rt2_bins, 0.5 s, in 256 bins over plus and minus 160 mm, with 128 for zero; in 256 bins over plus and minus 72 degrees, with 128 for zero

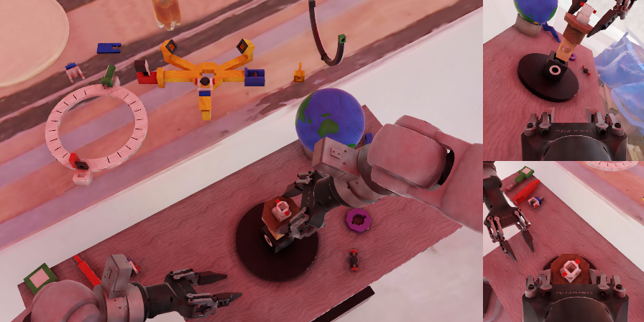R 429 21 51, -1 50 -87, 100 -1 -2, 64. L 314 90 -46, 43 -76 -49, -61 -64 47, 53. Camera 99 29 882, 45 8 -89, 18 -98 0

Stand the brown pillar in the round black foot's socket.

0 129 128 123 128 127 128 197 128 128 128 128 128 128 121
